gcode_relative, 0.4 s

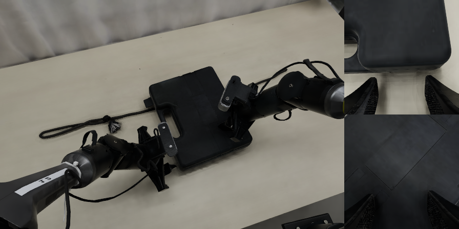R 335 -184 79, 29 36 -89, 81 -59 2, 55. L 272 -4 37, 12 -54 -83, -99 -14 -5, 49. Camera 80 27 656, 45 -10 -89, -22 -98 0

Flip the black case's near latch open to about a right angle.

T1 G91 G1 X-0.3 Y0.4 Z-0.1 A0.0 B0.0 C0.0 S55.1
T2 G91 G1 X-0.1 Y0.1 Z0.5 A0.0 B0.3 C0.1 S49.7
